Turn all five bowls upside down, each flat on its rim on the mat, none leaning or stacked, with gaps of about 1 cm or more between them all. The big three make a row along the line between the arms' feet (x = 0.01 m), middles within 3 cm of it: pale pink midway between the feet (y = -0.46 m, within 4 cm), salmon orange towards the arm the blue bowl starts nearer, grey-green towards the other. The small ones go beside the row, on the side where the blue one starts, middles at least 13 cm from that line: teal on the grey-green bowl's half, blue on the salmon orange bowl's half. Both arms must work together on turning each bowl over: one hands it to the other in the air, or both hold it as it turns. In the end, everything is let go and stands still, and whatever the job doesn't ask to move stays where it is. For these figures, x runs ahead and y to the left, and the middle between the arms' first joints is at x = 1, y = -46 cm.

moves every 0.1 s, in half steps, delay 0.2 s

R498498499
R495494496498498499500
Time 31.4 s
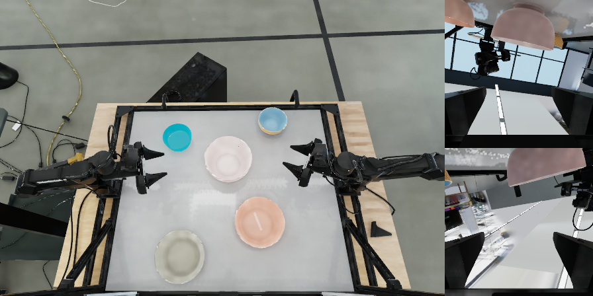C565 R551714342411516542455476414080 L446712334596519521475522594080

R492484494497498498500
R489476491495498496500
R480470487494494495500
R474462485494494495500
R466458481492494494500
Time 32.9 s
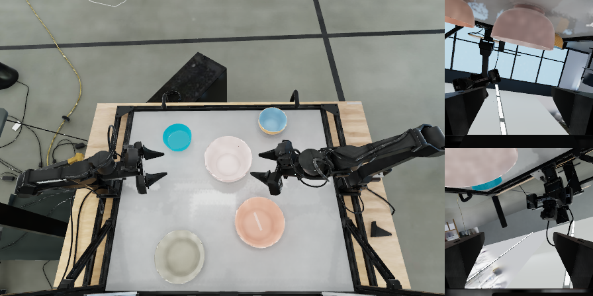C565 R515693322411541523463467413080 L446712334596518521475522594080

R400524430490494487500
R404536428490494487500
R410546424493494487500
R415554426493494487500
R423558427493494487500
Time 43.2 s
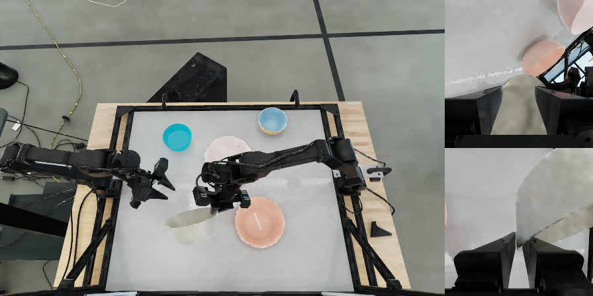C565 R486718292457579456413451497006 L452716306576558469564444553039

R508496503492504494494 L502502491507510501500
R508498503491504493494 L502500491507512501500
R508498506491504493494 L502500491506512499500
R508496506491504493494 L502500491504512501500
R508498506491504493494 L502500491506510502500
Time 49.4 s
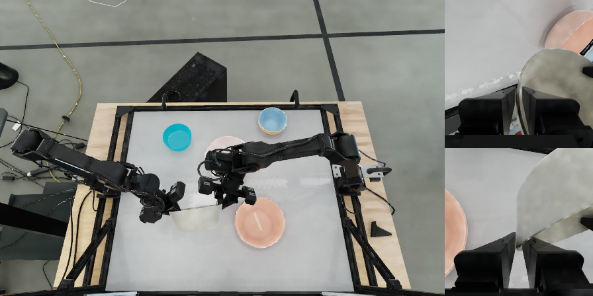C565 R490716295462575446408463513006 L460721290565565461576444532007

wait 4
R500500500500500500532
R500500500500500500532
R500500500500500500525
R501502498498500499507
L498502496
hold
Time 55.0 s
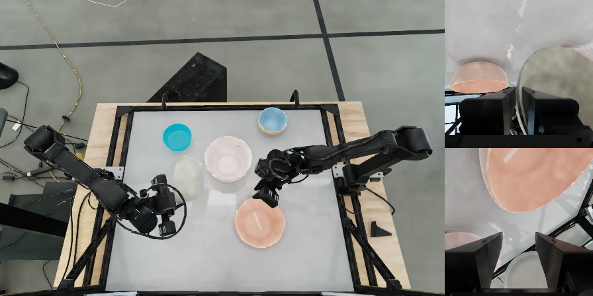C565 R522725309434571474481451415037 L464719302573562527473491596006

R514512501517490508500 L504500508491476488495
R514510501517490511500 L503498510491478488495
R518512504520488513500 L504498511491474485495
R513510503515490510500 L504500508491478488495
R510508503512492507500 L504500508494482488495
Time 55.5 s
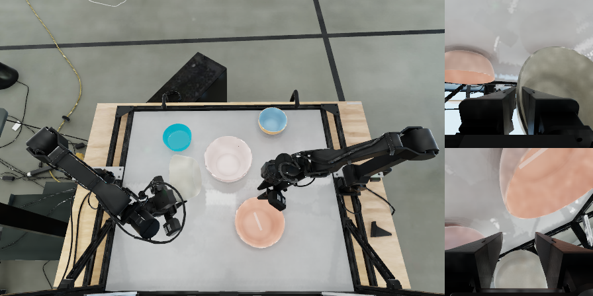C565 R526727310430568479493464407037 L465719304572558538453502588006

R512508501514492508500 L504500511493480487495
R510506500511494506500 L506500512490472480495
L506502515490470477495
L509502515488472476495
L509504515490476477495
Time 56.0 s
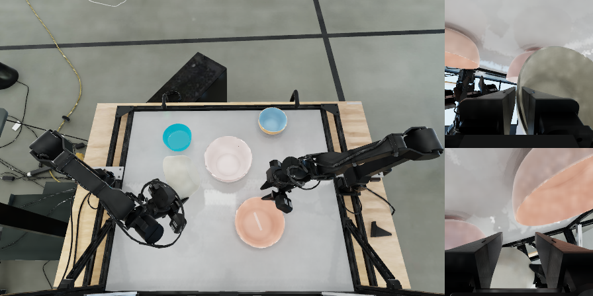C565 R528729310428566481500472404037 L466720307571551548437516576006

L507502511494482482495
L506502512494484485495
L507502511494486485495
L507502511494486485495
L505502509495486486495
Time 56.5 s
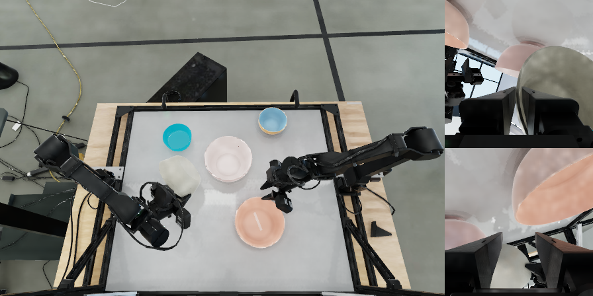C565 R528729310428566481500472404037 L468720310570544556430532563006

L503502505499492492495
L502500504499494492495
L502502507497492490495
L504502508495490486495
L505500509495490486495
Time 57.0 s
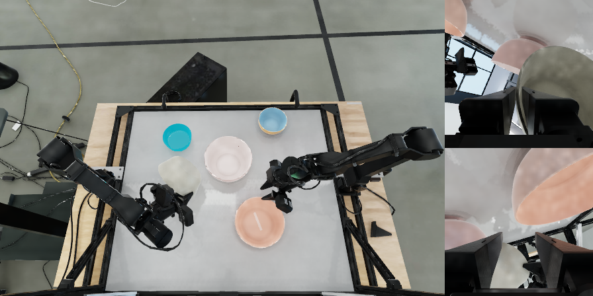C565 R528729310428566481500472404037 L469721312569539561428540557006

L505502509497490488495
L504502508497490488495
L504502508497490485495
L505502507497492485495
L505502509497492488495
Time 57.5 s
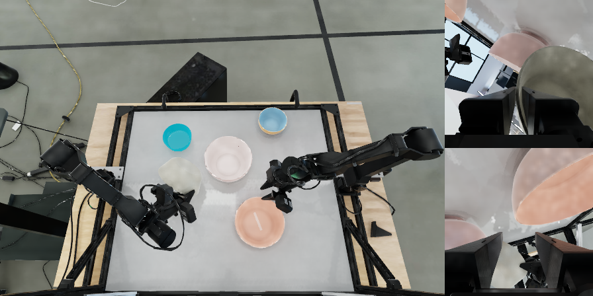C565 R528729310428566481500472404037 L470721314568533565429551549006

L503500505497494490495
L502500501499496494495
hold
hold
hold
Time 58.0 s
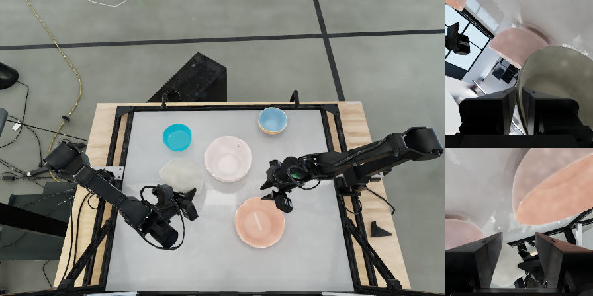C565 R528729310428566481500472404037 L471722315568530567431556545006

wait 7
R496510499 L499506502
R492518497 L499512502
R491522495 L499512502
R492520494 L499512502501500498495
R494518495 L499512502
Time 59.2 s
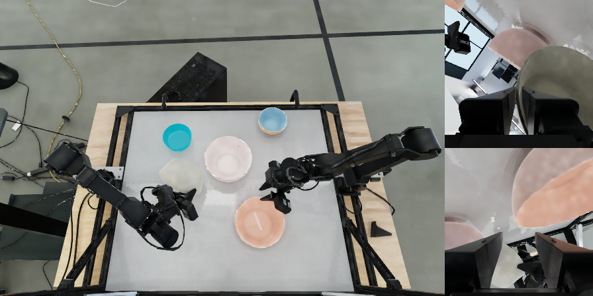C565 R527731309428566480500472404037 L471723315568530567431556545006

R494516495 L499510502
R495512496 L499506502
R495510496 L499506502
R497512498 L500506503501500498495
R496510499 L500508500
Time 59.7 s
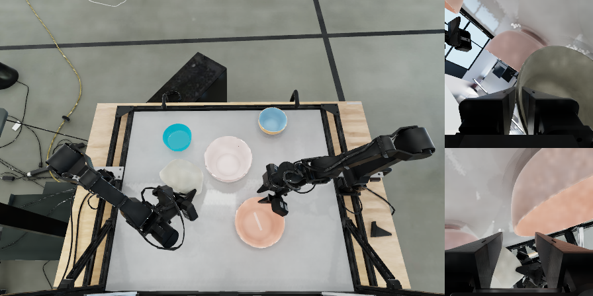C565 R525735308428566480500472404037 L471725315568529568431557545006

R497510498 L500506500
R497510498 L499506502
R497512498 L499506502
R497510498 L499506502
R497510498 L499504502
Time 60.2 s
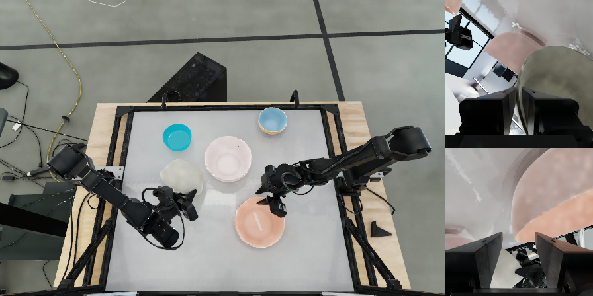C565 R524737308428566480500472404037 L471727315568528568432557545006

R497510498 L500504500501500498495
R497510498 L500506500
R497508498 L499506502
R498510496 L500506500
R497510498 L499508502
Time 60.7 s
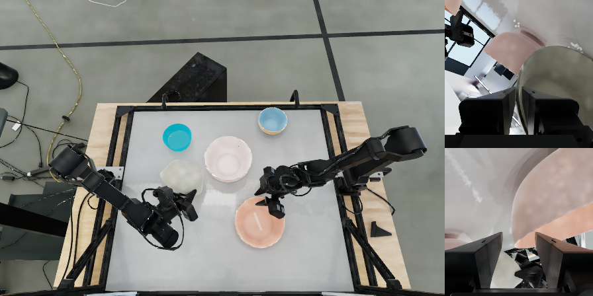C565 R523739307428566480500472404037 L471727315568526568432558546006

R498508499 L499508502
L499506502
L500506500
L499506502
L499504502
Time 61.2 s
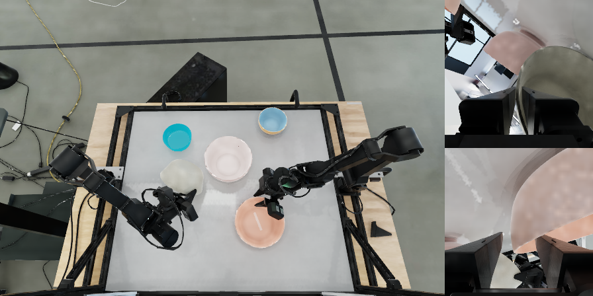C565 R523741307428566480500472404037 L471727316568525568432558546006

L499504502
L499504502
L498504499
L498504499
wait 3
R502500501500502500462 L492504491502500501540
R502500501500502500462 L482504484502500504540
R500498500500500500475 L480500477500502503540
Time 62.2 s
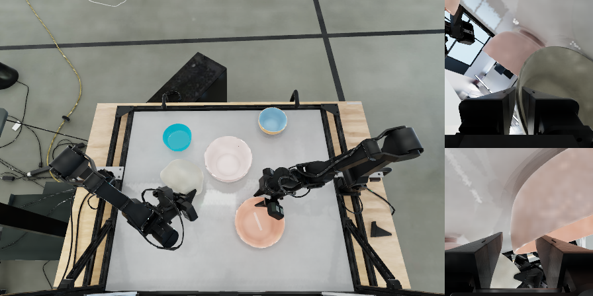C565 R523741307428567481500472404025 L470729315568527568432557546014

R498498499500500500493 L480494480502500501536
R499498502500500500493 L482496478500500503523
R499498502500500500493 L482494478500500503511
L488494483
R498486499 L487498485503502500500
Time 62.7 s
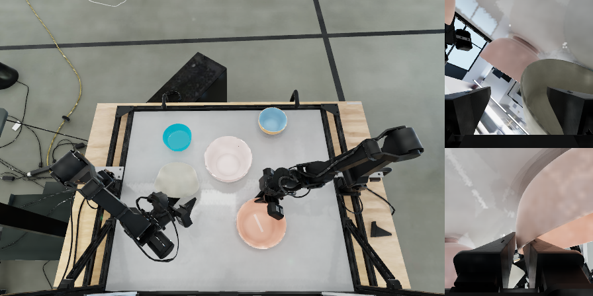C565 R523741307428567481499472404007 L464730310567530568429554546070

R501476498 L484502482506502502500
R500468500 L482500478508502503500
R500468500 L483500479506502505500
R500476500 L488500483505502504500
R500476500 L490506484506504505500
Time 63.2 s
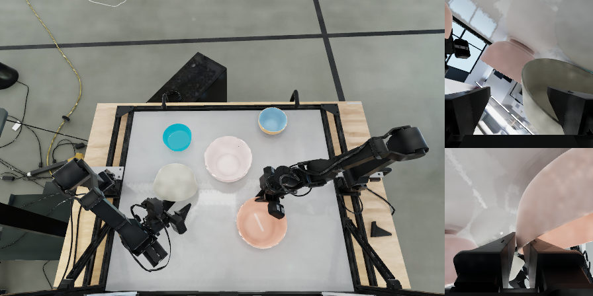C565 R523735307428567481499472404007 L460731306567529569428549549070

R500472500 L490512484508506509500
R500474500 L491512485508506509500
R500486500 L495510491507504508500
R500492500 L498510493504504508500
L497516490507506513500
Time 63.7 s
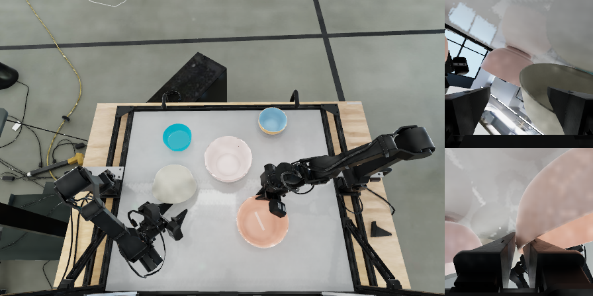C565 R523730307428567481499472404007 L457734303567530568426540554070

L493522489511508519500
L491524488511508519500
L496516492507504513500
L496516492506506512500
L496520489506508518500
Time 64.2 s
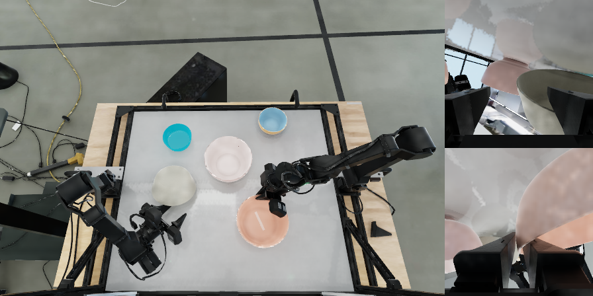C565 R523729307428567481499472404007 L455740301565535567424526560070

L493524489510510520500
L496516492506506515500
L495516493506508515500
L493520489504508518500
L490524490506510522500
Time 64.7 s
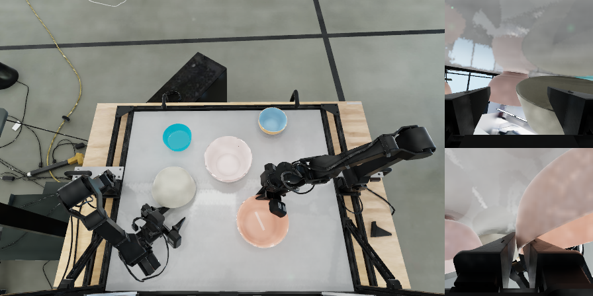C565 R523729307428567481500472404007 L454745299563541566425511565070

L496514492503506512500
L491506488495504513500
L484506482486504517500
L484506482486502517500
L485502483482502519500
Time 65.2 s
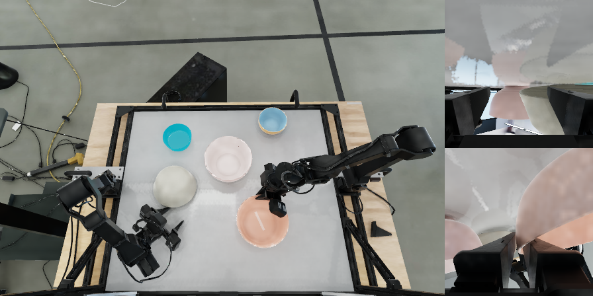C565 R523729307428567481500472404007 L450749297559553561428500569070

L485498480477500523500
L485498483473500527500
L491498485471500528500
L496496489475500519500
L497494490483502512500
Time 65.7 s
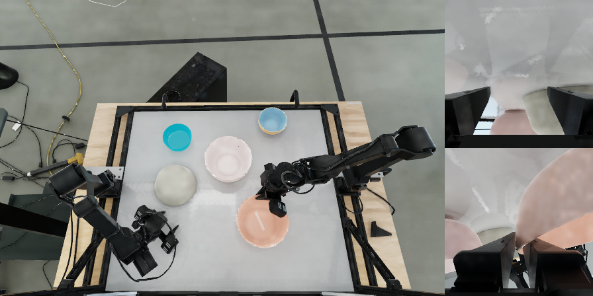C565 R523729307428567481500472404007 L446750293545575549428498569070

L495486491491502505500
L495480491
L496478492
L499480492
L499482492
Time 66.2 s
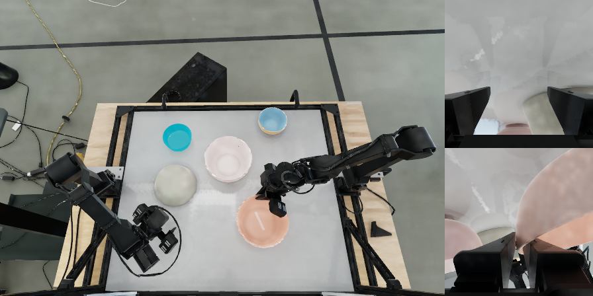C565 R523729307428567481500472404007 L444748291540582542429499570070

L499484492
L498484493
L499486494
L499486494
L501486496
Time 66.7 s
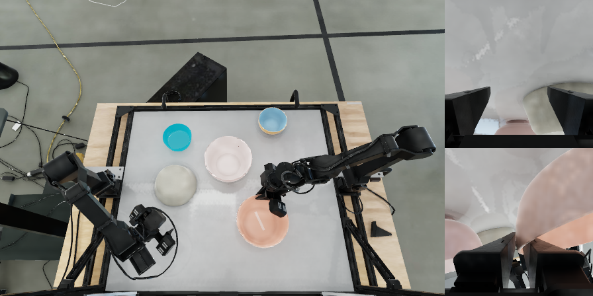C565 R523729307428567481500472404007 L443745290540582542429499570070

L501488493
L501488493
L499488494
L499486494
L499488494
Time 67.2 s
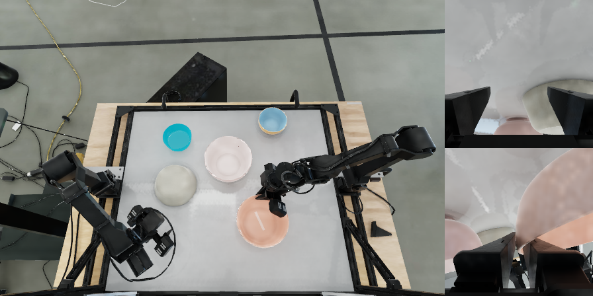C565 R523729307428567481500472404007 L442743289540582542429499570070

L502488494
L501488496
L499486494
L501490496
L502494497
